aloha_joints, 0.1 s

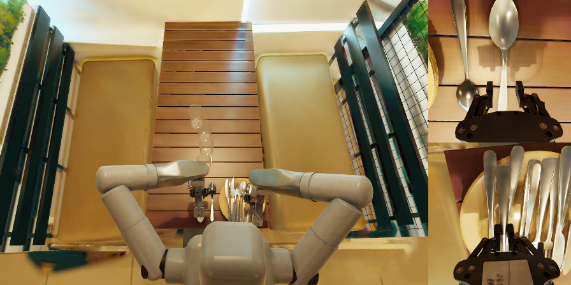R joints 130 25 -147 -122 11 -20 42, 249 -134 75, -16 0 -99, 1 100 0, 10. L joints -110 32 129 -115 -7 -15 -60, 273 119 54, -17 -1 -98, -10 100 1, 31. Camera 68 54 1231, 39 0 -92, 4 -100 1
[-1.921, 0.560, 2.260, -2.000, -0.127, -0.257, -1.045, 0.45, 2.261, 0.441, -2.574, -2.127, 0.188, -0.354, 0.736, 0.14]

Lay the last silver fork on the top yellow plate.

[-1.912, 0.567, 2.251, -2.001, -0.124, -0.255, -1.050, 0.45, 2.180, 0.471, -2.558, -2.120, 0.141, -0.310, 0.750, 0.00]
